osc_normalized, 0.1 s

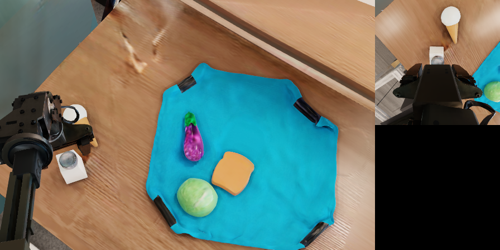R 161 181 93, 0 3 -100, 85 -53 -1, 55. Camera 85 -104 754, 31 24 -92, 61 -79 0

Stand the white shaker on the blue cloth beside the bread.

[-0.001, 0.005, -0.011, -0.016, 0.015, 0.003, -0.99]
